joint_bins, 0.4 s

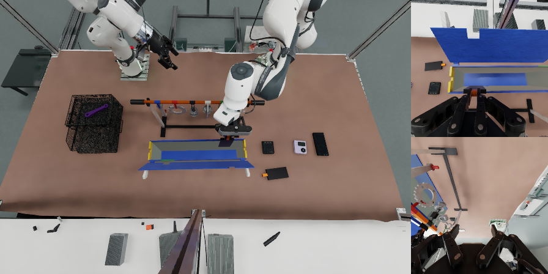R joints 63 -36 -10 -151 25 142 124, 254 -119 380, 1 59 -81, -100 -1 -1, 85. L joints -57 24 27 -92 -3 128 -35, 621 134 299, 30 -1 -95, 1 -100 2, 17. Camera 868 27 1050, -31 0 -95, -1 100 0

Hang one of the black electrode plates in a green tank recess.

128 128 128 128 128 128 128 246 130 128 126 128 130 128 126 0
